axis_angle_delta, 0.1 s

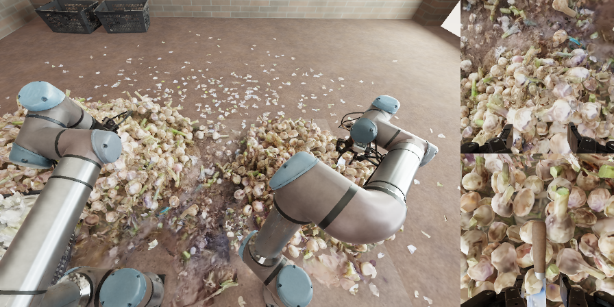R 479 -595 237, -1 0 -100, 57 82 0, 45. L 435 375 391, 33 0 -94, -86 42 -30, 67. Camera -67 -54 964, 63 -2 -78, -2 -100 1

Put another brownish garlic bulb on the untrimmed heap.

right position: 0.0 0.0 0.0; gripper: 4.4
left position: 1.6 -5.6 -9.4; rotation: -0.41 0.34 0.85 7.7; gripper: 6.6
